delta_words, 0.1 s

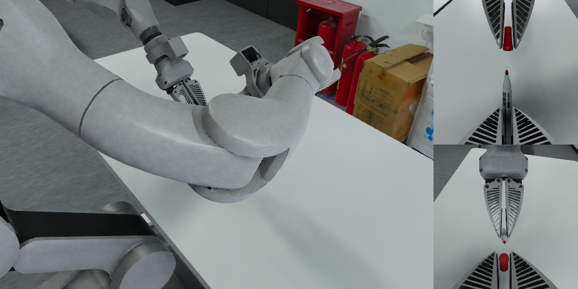R 17 554 876, -44 67 59, 76 -8 65, 15. L -39 612 951, 54 65 -54, -75 8 -65, 11. Camera 707, 0 59 80, 100 0 0

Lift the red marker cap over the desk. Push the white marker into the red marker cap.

R up 4 away 4 tipaway 1 close 15 L right 5 up 4 near 3 tipright 1 close 11
